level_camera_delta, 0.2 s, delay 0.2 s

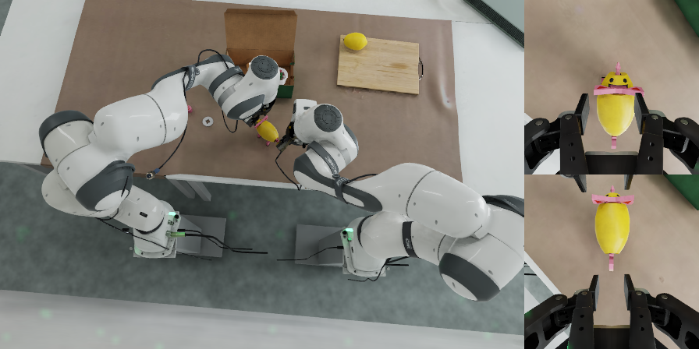R 91 1037 406, -22 95 21, 72 1 70, 32. L -2 1049 489, -4 100 6, 70 -1 72, 50. Camera 1182, 1 97 26, 100 -1 0

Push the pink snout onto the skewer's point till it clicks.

R500500500500500500499 L418486519514502514501
